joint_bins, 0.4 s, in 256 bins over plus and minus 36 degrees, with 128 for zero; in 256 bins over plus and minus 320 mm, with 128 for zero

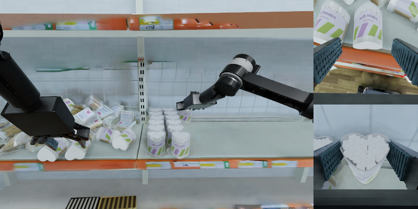R joints 24 70 -67 65 60 48, 782 -149 82, 88 10 -47, 12 -99 0, 58. L joints -50 48 -97 82 -103 117, 491 262 64, 58 10 -81, 16 -99 0, 71. Torso joints 54. Base. Camera 93 0 318, 95 -1 -30, -1 -100 0

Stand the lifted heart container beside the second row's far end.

128 157 175 150 136 101 161 128 128 128 128 128 128 221 128 128 128 128
